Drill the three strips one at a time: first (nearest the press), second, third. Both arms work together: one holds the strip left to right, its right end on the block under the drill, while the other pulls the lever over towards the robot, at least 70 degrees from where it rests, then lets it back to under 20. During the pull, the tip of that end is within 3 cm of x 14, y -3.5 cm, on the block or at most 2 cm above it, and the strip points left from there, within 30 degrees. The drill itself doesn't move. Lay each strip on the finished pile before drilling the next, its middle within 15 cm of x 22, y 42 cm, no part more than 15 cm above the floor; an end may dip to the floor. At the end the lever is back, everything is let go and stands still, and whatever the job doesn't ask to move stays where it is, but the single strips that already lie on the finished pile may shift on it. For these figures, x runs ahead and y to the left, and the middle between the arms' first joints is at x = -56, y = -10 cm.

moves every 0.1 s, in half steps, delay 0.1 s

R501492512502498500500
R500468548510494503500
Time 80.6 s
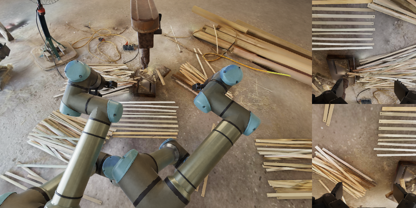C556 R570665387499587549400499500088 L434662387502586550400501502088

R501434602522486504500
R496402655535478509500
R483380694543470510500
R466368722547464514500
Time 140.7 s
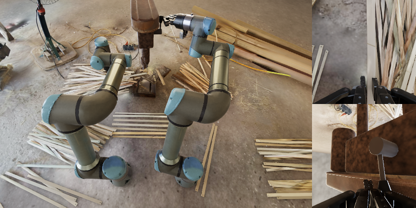C556 R509616484426521564434499425000 L423714447500600500471500596014

R501500466
R501502466
R501506468
R501508468
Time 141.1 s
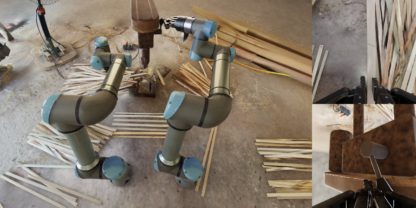C556 R510617477426521564434499425000 L423714447500600500471500596014

R501510470
R501512470
R500506480
R499502490
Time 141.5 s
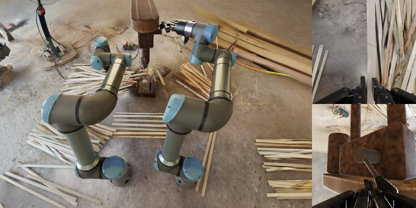C556 R510619473426521564434499424000 L423714447500600500471500596014

R498498498
hold
R499492508
R497486516
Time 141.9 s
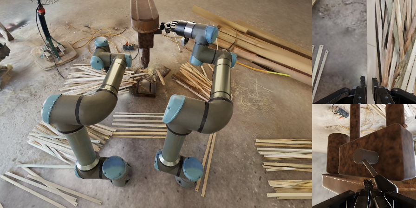C556 R510618473426521564434500424000 L423714447500600500471500596014

R496484526
R495488529
R495492531
R495494531
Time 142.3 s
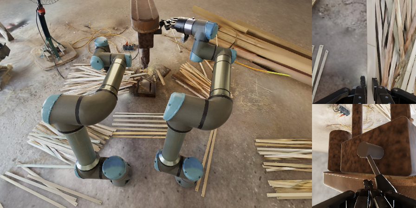C556 R510616477426521564435500424000 L423714447500600500471500596014

R495496533
R495496533
R495500533
R495502533
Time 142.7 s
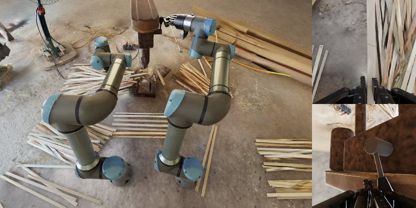C556 R509615483426521564435500424000 L423714447500600500471500596014

R495506533
R495506533
R497510530
R497510528
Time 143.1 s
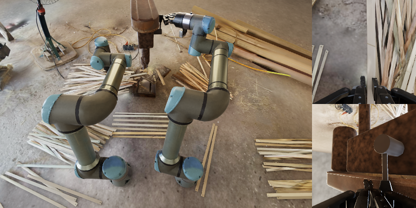C556 R509616489426521564435500424000 L423714447500600500471500596014

R496510518
R495508516
R495510516
R496510520
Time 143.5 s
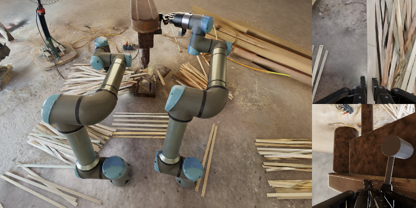C556 R508617492426521564435499424000 L423714447500600500471500596014

R497510516 L500496500500506500490
R497510514 L500494500500510500490
R497510512 L500490500500514500490
R497510512 L500488500500512500490
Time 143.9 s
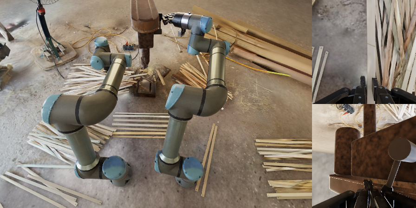C556 R508619495426521564435499424000 L423714447500600500475500597014

R497506508 L500490500500508500490
R497506506 L500490500500510500490
R497506506 L500490502500512500490
R497508506 L500490502502514500490
